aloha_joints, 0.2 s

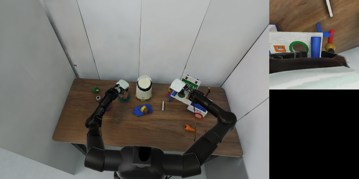R joints -70 -58 86 13 -36 -7 -7, 569 -253 151, 24 -15 -96, 48 88 -1, 31, tips -42 129 170, -41 185 164, -32 123 100, -54 126 97, -74 129 93. L joints -47 28 -29 18 60 -5 -43, 574 160 58, -2 1 -100, 86 -51 -2, 64, tips 13 111 183, 14 197 175, 16 127 110, 35 129 106, 53 131 102. Camera -137 25 1165, 57 4 -82, 6 -100 0
[-0.820, 0.482, -0.497, 0.321, 1.052, -0.083, -0.745, 0.67, 0.013, 0.111, 0.183, 0.014, 0.197, 0.175, 0.016, 0.127, 0.110, 0.035, 0.129, 0.106, 0.053, 0.131, 0.102, -1.229, -1.013, 1.498, 0.223, -0.631, -0.114, -0.116, 0.33, -0.042, 0.129, 0.170, -0.041, 0.185, 0.164, -0.032, 0.123, 0.100, -0.054, 0.126, 0.097, -0.074, 0.129, 0.093]

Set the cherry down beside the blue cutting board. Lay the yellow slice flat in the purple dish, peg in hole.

[-0.844, 0.498, -0.485, 0.266, 1.026, -0.070, -0.806, 0.76, 0.013, 0.112, 0.183, 0.014, 0.196, 0.175, 0.016, 0.127, 0.110, 0.035, 0.129, 0.106, 0.053, 0.131, 0.102, -1.200, -1.110, 1.491, 0.137, -0.593, -0.101, -0.119, 0.43, -0.042, 0.129, 0.170, -0.041, 0.186, 0.164, -0.032, 0.123, 0.099, -0.054, 0.126, 0.097, -0.074, 0.129, 0.093]
